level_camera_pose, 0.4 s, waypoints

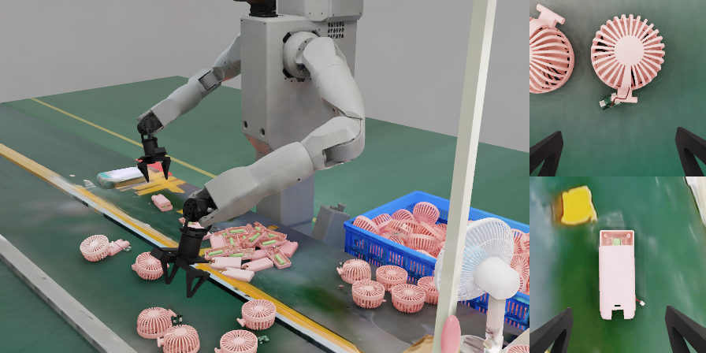R -420 789 2146, 21 89 -40, -87 -1 -50, 73. L -224 797 1343, -26 94 -22, -69 -2 72, 89. Base. Head 21 62. Camera 895, 0 34 94, 100 0 0
R395697787521589460413499450073 L444699586474594478431498572089 B500500500 E500500

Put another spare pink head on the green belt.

R395697787521589460413498450073 L457699592472594480439498579090
